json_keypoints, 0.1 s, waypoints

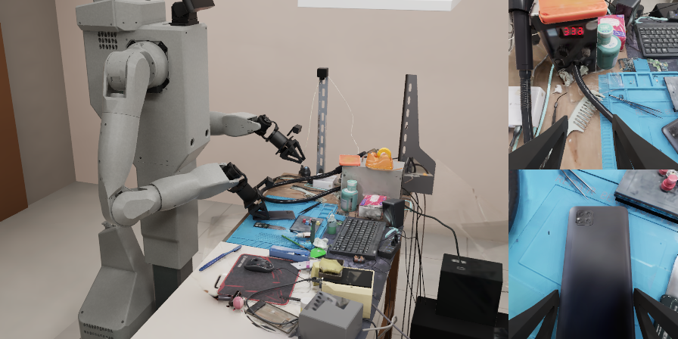R 349 103 20, 56 31 -77, 45 -89 -3, 74. L 418 333 166, 81 -3 -59, -4 -100 0, 44. Camera 975 -1712 894, -33 88 -34, 94 35 0
{"right": {"points": [281.4, 65.5, 112.1, 327.9, 144.3, 21.4, 369.9, 60.7, 18.5]}, "left": {"points": [320.8, 336.8, 236.0, 416.9, 301.4, 165.8, 419.1, 365.1, 165.7]}}

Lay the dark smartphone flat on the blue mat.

{"right": {"points": [280.8, 66.1, 109.2, 337.2, 127.5, 18.8, 360.7, 79.3, 16.7]}, "left": {"points": [318.7, 333.8, 233.0, 415.8, 299.2, 163.7, 417.5, 362.7, 163.6]}}
